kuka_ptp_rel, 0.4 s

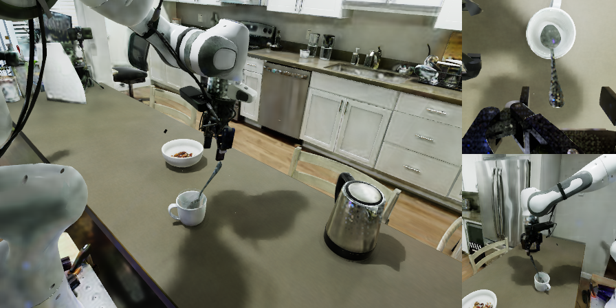R joints 59 -3 -55 -124 0 114 20, 488 40 214, -17 2 -99, 26 96 -2, 75. Camera -4 -505 623, 63 61 -49, 71 -70 5

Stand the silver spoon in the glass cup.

PTP_REL {A1 -0.86, A2 -0.98, A3 1.36, A4 2.46, A5 -0.84, A6 -3.14, A7 0.48}
GRIP(88.0)
